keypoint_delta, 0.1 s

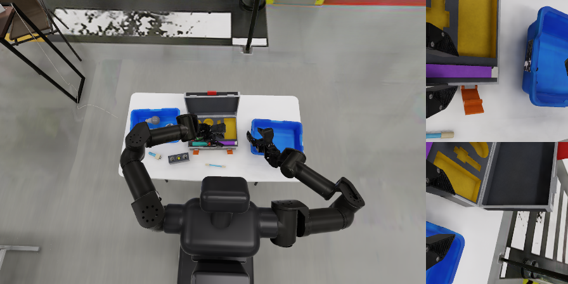R 227 1141 442, -25 57 78, 95 0 31, 56. L 48 1226 412, 53 85 0, 1 -1 -100, 42. Camera 1330, 0 95 32, 100 0 0

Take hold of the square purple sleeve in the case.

R500500500 L499517500500501495500501504
